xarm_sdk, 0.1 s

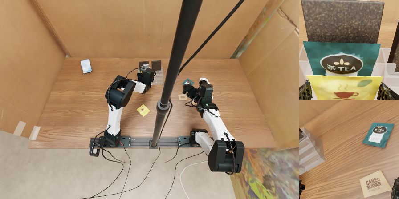R 309 -239 167, 83 10 -55, -20 -87 -46, 86. L 500 63 95, 89 6 -45, 8 -100 3, 64. Camera -170 41 899, 48 -1 -88, -1 -100 1
right.set_servo_cartesian([308.7, -239.1, 167.1, -140.3, -44.2, -43.3])
right.set_gripper_position(850)
left.set_servo_cartesian([499.7, 62.7, 95.2, 176.5, -62.9, 7.9])
left.set_gripper_position(635)

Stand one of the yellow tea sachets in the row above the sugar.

right.set_servo_cartesian([374.5, -264.0, 158.3, -154.0, -27.2, -43.3])
left.set_servo_cartesian([498.7, 64.5, 83.6, 177.2, -62.7, 7.3])
left.set_gripper_position(598)
